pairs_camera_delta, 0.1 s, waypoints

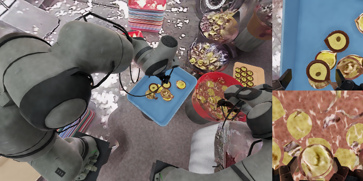R 647 136 956, -4 40 91, 88 45 -16, 76. L 127 -68 821, 1 36 93, 84 51 -20, 88. Camera 1309, 0 -39 -92

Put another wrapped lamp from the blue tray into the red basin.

R: position x=+1 y=+0 z=+0 rotation rx=-0.1 ry=+0.1 rz=-0.4 grip=+12 | L: position x=+58 y=-6 z=+6 rotation rx=-2.2 ry=-0.3 rz=+0.4
